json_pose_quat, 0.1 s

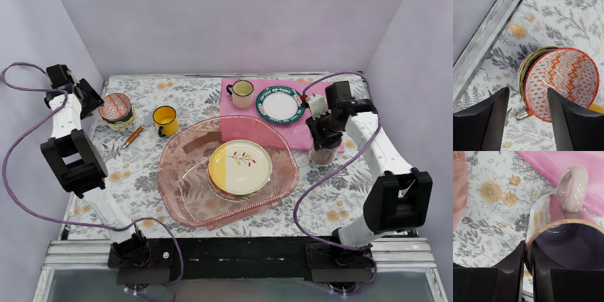R 315 -253 150, 33 21 -92, 50 -86 -1, 5. L 479 508 149, 63 19 -75, 56 -78 27, 47. Camera -186 20 958, 51 2 -86, 0 -100 -2
{"right": {"position": [0.315, -0.253, 0.150], "rotation": [0.058, -0.946, -0.254, -0.193], "gripper": 0.005}, "left": {"position": [0.479, 0.508, 0.149], "rotation": [0.023, 0.875, 0.330, 0.353], "gripper": 0.047}}

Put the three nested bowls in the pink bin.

{"right": {"position": [0.317, -0.253, 0.150], "rotation": [0.057, -0.945, -0.255, -0.196], "gripper": 0.000}, "left": {"position": [0.476, 0.507, 0.149], "rotation": [0.022, 0.875, 0.333, 0.351]}}
